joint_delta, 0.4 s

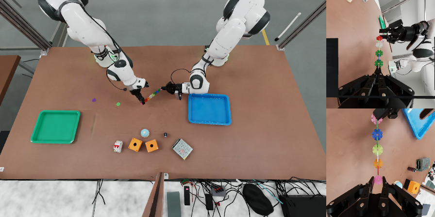R joints 16 16 20 -134 -27 172 -69, 461 -143 113, 31 25 -92, 69 60 40, 31. L joints -22 29 -18 -129 -105 125 83, 340 13 106, -17 -94 -30, -29 -24 92, 2. Camera 848 29 1043, -34 -1 -94, 0 100 -1

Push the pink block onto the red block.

R510497497499496498512469 L500500500500500500500498
